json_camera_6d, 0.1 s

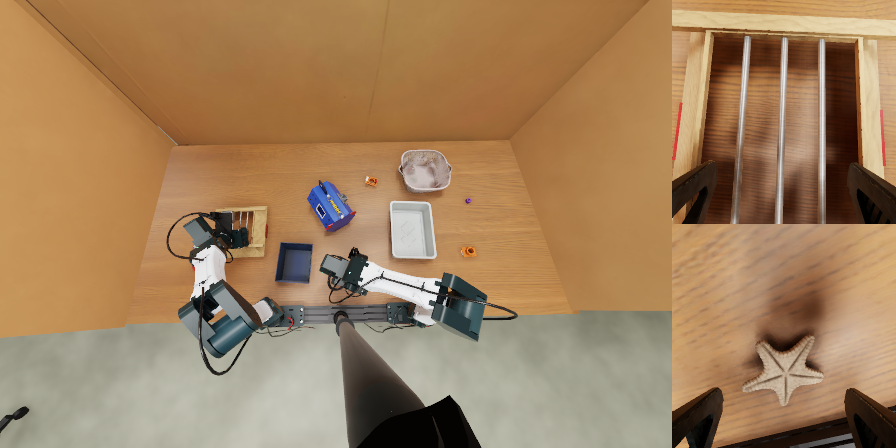R 50 208 825, -1 33 94, 94 31 -10, 76. L -370 34 856, -2 -23 97, 100 -6 1, 77. Camera 896, 0 -35 -94
{"right": {"position": [0.050, 0.208, 0.825], "rotation": [0.330, -0.889, 0.319, 0.944, 0.315, -0.099], "gripper": 0.076}, "left": {"position": [-0.370, 0.034, 0.856], "rotation": [-0.054, -0.972, -0.231, 0.998, -0.058, 0.009], "gripper": 0.077}}

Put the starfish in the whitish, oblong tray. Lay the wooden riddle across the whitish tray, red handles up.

{"right": {"position": [0.054, 0.211, 0.831], "rotation": [0.327, -0.887, 0.328, 0.945, 0.305, -0.117], "gripper": 0.076}, "left": {"position": [-0.370, 0.034, 0.856], "rotation": [-0.054, -0.972, -0.231, 0.998, -0.058, 0.009], "gripper": 0.077}}
